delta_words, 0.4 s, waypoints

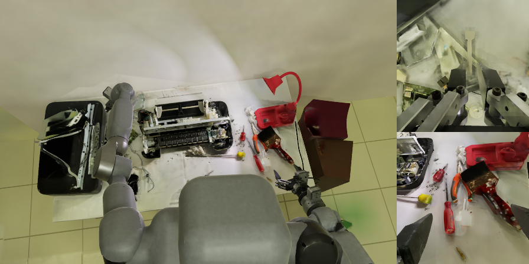R 382 1259 291, -23 60 77, 96 0 28, 88. L -361 1398 558, -25 97 0, 50 12 86, 14. Camera 1423, 1 94 34, 100 -1 0

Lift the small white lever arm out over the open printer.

L left 3 down 12 near 1 tipaway 0 open 1
